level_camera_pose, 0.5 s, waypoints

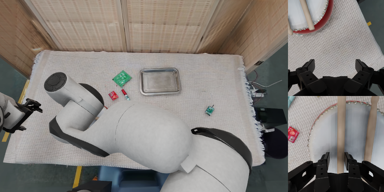R -257 730 209, -1 100 0, -32 -1 -95, 31. L -481 674 164, 0 100 0, -55 0 -83, 85. Camera 889, 1 92 38, 100 -2 0
R436682302499600500468499405031 L380668291500600500445500417085

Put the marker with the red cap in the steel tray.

R450677313499600501453500412045
